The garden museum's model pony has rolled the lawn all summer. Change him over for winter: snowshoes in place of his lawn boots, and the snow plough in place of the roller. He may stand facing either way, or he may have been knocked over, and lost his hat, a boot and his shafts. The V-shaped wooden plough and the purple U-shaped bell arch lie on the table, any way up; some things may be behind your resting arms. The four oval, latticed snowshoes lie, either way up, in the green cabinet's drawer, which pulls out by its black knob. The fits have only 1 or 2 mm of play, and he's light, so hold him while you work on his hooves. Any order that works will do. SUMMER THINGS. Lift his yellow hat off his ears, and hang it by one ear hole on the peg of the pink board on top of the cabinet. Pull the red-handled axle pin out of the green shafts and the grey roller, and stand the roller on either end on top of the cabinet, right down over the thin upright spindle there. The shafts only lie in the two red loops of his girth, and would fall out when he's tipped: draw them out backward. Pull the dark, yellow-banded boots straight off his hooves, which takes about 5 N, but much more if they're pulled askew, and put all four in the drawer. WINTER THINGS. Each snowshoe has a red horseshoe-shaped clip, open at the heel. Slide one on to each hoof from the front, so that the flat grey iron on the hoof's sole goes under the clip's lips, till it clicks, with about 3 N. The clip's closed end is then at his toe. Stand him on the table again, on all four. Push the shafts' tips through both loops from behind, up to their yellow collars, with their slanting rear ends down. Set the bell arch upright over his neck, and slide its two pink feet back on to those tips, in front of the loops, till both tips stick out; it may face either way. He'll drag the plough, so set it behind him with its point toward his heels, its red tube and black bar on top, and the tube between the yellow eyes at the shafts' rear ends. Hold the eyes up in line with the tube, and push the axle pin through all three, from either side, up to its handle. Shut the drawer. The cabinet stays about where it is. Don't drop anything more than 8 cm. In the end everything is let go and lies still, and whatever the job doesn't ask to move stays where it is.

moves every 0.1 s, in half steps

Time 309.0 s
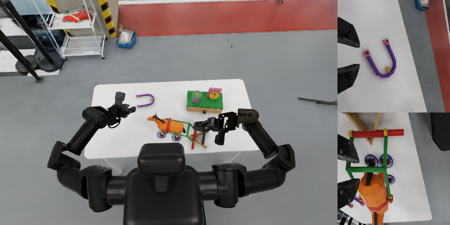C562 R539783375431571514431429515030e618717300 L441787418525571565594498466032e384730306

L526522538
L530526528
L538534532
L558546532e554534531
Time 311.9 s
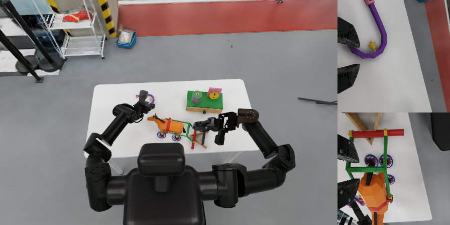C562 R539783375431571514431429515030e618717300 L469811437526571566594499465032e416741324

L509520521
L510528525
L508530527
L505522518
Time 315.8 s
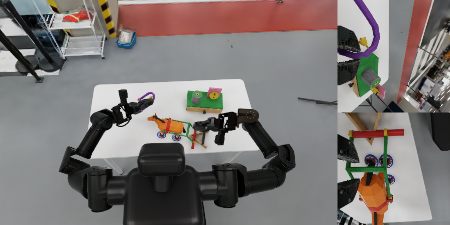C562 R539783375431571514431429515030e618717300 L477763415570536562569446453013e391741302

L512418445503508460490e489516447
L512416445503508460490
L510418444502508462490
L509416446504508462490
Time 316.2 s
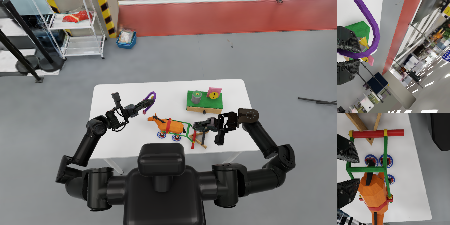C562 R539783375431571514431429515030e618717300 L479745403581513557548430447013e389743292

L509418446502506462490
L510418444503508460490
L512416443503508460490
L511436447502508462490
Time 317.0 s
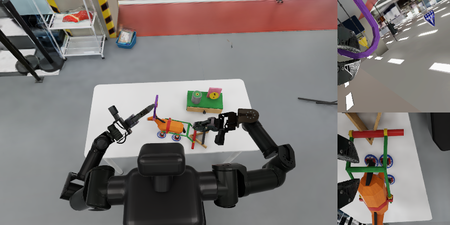C562 R539783375431571514431429515030e618717300 L484726382581465547499419441013e396752276

L507576476497504478490
L503560488497502486490
L504562494496500494490
L502568496498500496490
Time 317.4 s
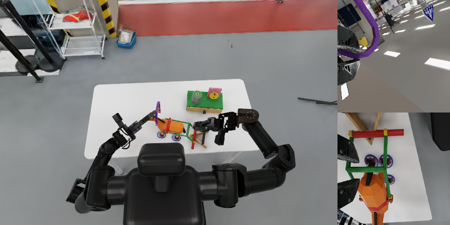C562 R539783375431571514431429515030e618717300 L484739380578458546491420441013e402756272

L504554496
L502552498
L502552498
L502554502
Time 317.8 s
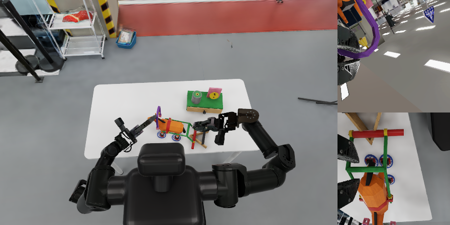C562 R539783375431571514431429515030e618717300 L484748379578458546491419442013e404757272

L502540502
L502534500
L504528500
L504522500
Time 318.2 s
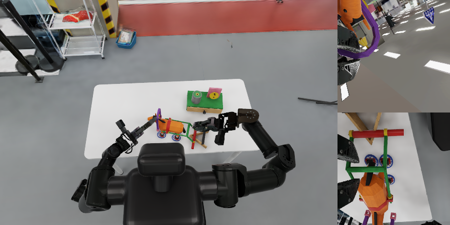C562 R539783375431571514431429515030e618717300 L484755380578458546491419442013e406758273

L502520500
L504518498
L504520498
L504516498
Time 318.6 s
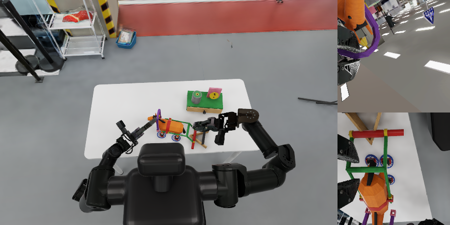C562 R539783375431571514431429515030e618717300 L484758380578458546491419442013e407758273

L504518498
L504514498
L502508498
L502504498
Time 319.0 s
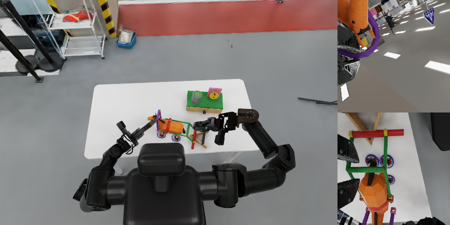C562 R539783375431571514431429515030e618717300 L485760380578458546491419442013e407759274

L504504498
L504504498
L504504498
hold
hold
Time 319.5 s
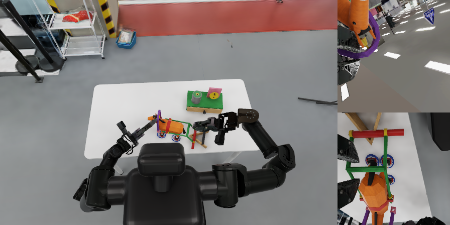C562 R539783375431571514431429515030e618717300 L485760380578458546491419442013e408759274

hold
hold
L504504498500502502490
L506508496502504502490
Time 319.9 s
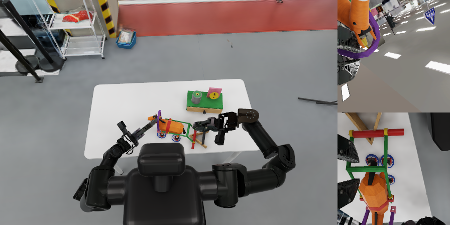C562 R539783375431571514431429515030e618717300 L485761379579458545491419442013e408759274

L508510495502506504490
L510512495500506504490
L508510495
L506510496500504502490
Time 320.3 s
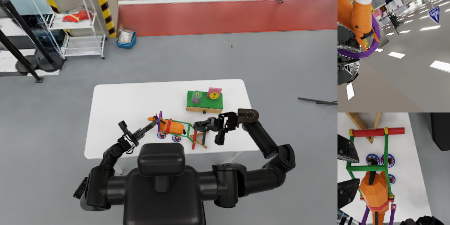C562 R539783375431571514431429515030e618717300 L487762379581459543490419442013e408759276

L508506497
L508502497
L512500497
L516498495
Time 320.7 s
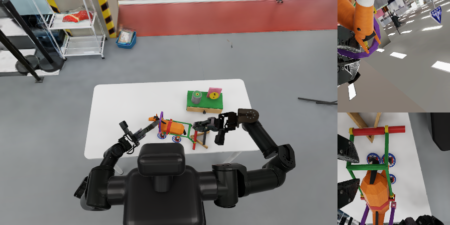C562 R539783375431571514431429515030e618717300 L489763378581460542491419442013e408759276

L522498493
L522498493
L516496495
L510496497
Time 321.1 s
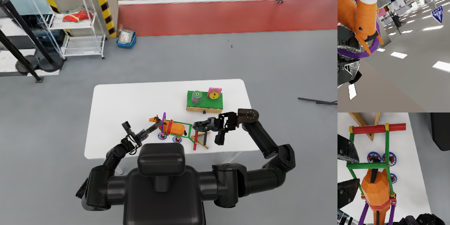C562 R539783375431571514431429515030e618717300 L493763377582460542490419442013e410760276

L510496497
L514496497
L510496497
L508496497
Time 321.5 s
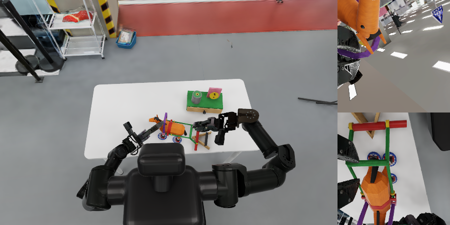C562 R539783375431571514431429515030e618717300 L495763376582460542490419442013e411760275

L508498499
L506498498
hold
hold
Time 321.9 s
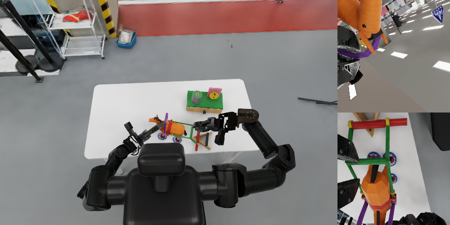C562 R539783375431571514431429515030e618717300 L496763376582460542490419442013e411760275

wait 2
L494498502
L488498503
L480498507
L476500506
L473502508
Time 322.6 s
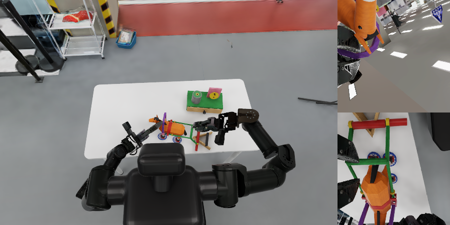C562 R539783375431571514431429515030e618717300 L493763377581460542490419442013e410760275

L475502508
L479500509
L488500505
L486500505
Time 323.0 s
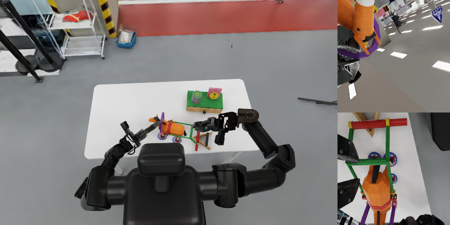C562 R539783375431571514431429515030e618717300 L490763377582460542490419442013e408759276

L484500505
L482500507
L486498507
L488498507
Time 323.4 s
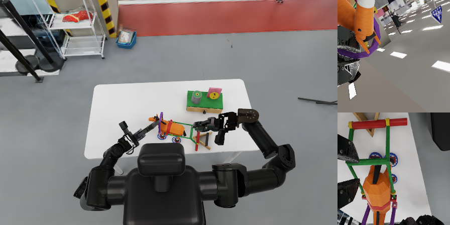C562 R539783375431571514431429515030e618717300 L488763378581460542490419442013e408759276

L492500505
L494500504
L496500504
L496500504
L496500504
L496500504
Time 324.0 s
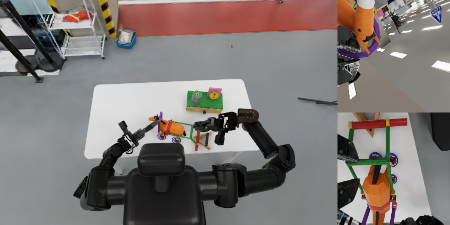C562 R539783375431571514431429515030e618717300 L487764378581460542490419442013e407758277

hold
hold
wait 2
L502498496504512496490
L505496490508522493490
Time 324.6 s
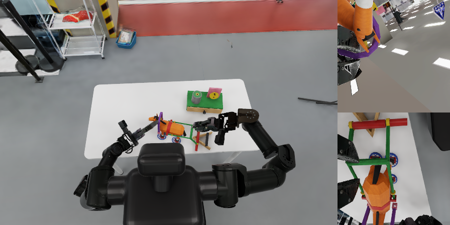C562 R539783375431571514431429515030e618717300 L487763377583457537485421441013e407758279

L506500494508522495490
L508502495506520496490
L512502495502512498490
L514500495
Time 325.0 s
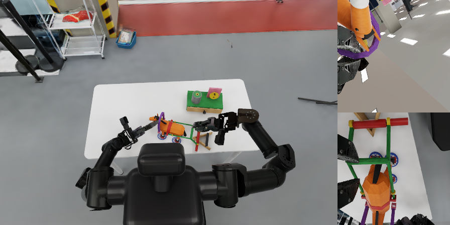C562 R539783375431571514431429515030e618717300 L487763377585454526477424439013e408757287

L518502493
L521500491
L527500490
L527502490
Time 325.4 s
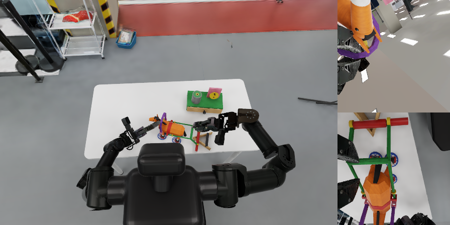C562 R539783375431571514431429515030e618717300 L491763376585454526477423440013e409758286

L521502491
L517502491
L517500491
L521500491
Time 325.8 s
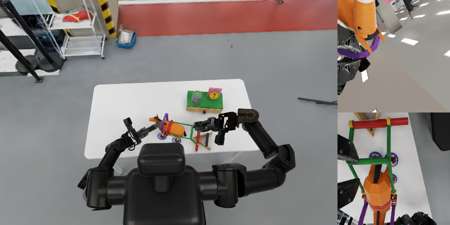C562 R539783375431571514431429515030e618717300 L493763375585454526477423440013e410759286

L516500493
L514500493
L514500493
L512500493
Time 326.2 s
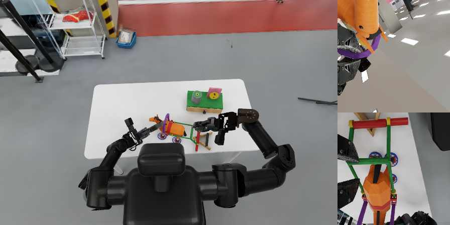C562 R539783375431571514431429515030e618717300 L495763375585454526477423440013e411759285

L508502495
L504502496
L504502496
L504500496
L504500496
L504500496
hold
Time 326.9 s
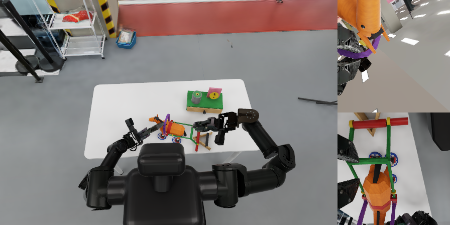C562 R539783375431571514431429515030e618717300 L495763374585454526477424440013e411759285

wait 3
L496500502
L490500503
L480500507
L473502508
L471500510
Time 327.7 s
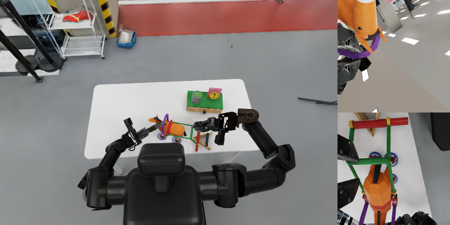C562 R539783375431571514431429515030e618717300 L493763375585454526476424440013e410759286

L475500510
L477500511
L486500507
L486498507
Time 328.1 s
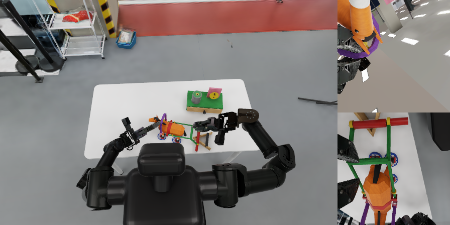C562 R539783375431571514431429515030e618717300 L490763375585454526476424440013e409758286

L484498507
L481498509
L483498509
L484498507
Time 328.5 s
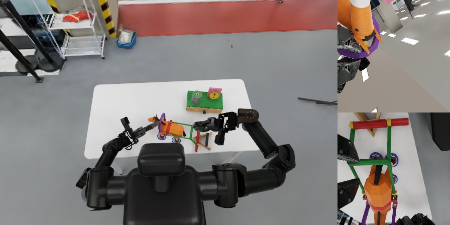C562 R539783375431571514431429515030e618717300 L488763376585454525476423440013e408757287

L488498507
L492498505
L494498506
L494498504
L494498504
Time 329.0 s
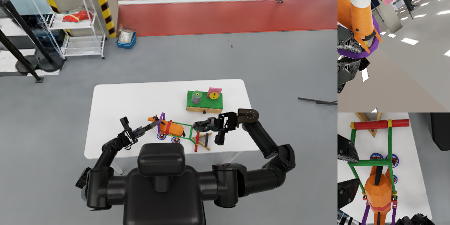C562 R539783375431571514431429515030e618717300 L487763376585454526477423440013e408757287

L496498504
L498498502
L498500502
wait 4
L502500494504502498490
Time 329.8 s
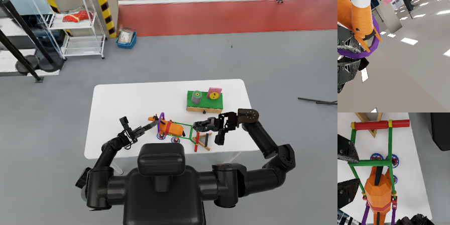C562 R539783375431571514431429515030e618717300 L486763377585453525476424440013e407757287

L503500486506506498490
L509500489504504498490
L512500493
L516500493
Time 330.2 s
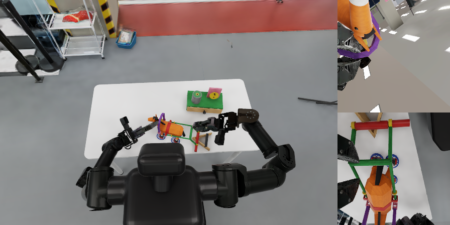C562 R539783375431571514431429515030e618717300 L487763375585452523475426438013e408757288

L521502491
L525500490
L525500490
L519500491
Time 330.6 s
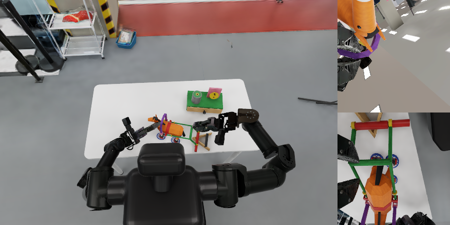C562 R539783375431571514431429515030e618717300 L490763374585452523475426438013e409758287

L517500491
L519500491
L521500489
L517500491
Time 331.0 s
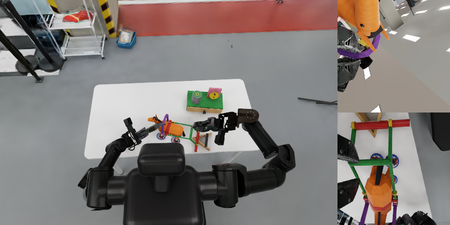C562 R539783375431571514431429515030e618717300 L493763373585452523475426438013e410759286

L514500493
L514500493
L512500493
L508500495
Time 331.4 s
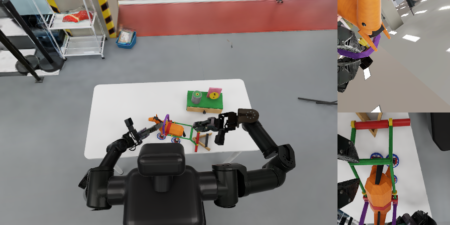C562 R539783375431571514431429515030e618717300 L494763373585452523475426438013e411759286

L506500494
L506500494
L506500496
L504500498
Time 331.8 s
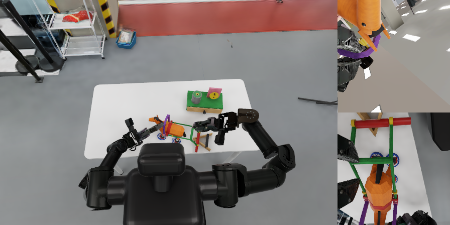C562 R539783375431571514431429515030e618717300 L495763373585452523474426438013e411759286

hold
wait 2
R505510488502500502500
R509520477
R508530474502500500500
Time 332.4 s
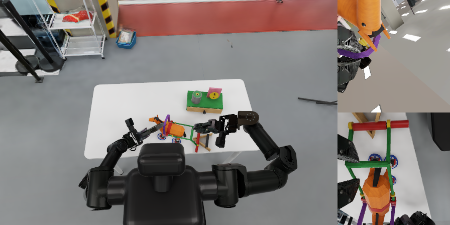C562 R540786373430570515431428514030e619716298 L495763373585452523474426438013e411759286

R499528482
R495522484
R493516492
R490514497502500502500
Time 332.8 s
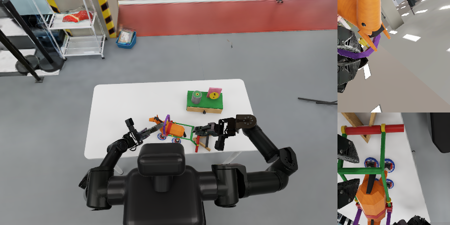C562 R540790371430570516431428513030e620717296 L495763373585452523474426438013e411759286

R488512501
R488512499
R492508501
R494508502
